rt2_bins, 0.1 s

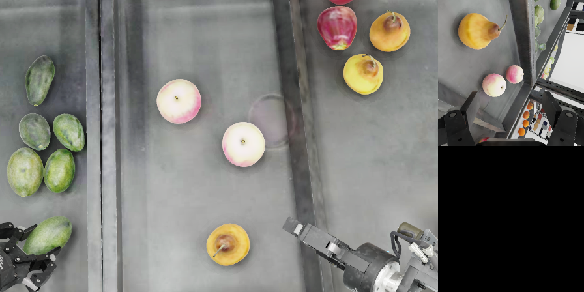R 291 -61 189, 51 70 -50, 16 50 85, 80. L 291 374 61, 49 -43 -76, 66 76 0, 53. Camera 110 63 1274, 28 0 -96, 1 -100 0

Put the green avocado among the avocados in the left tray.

0 128 128 128 128 128 128 20 128 128 125 128 128 128 217
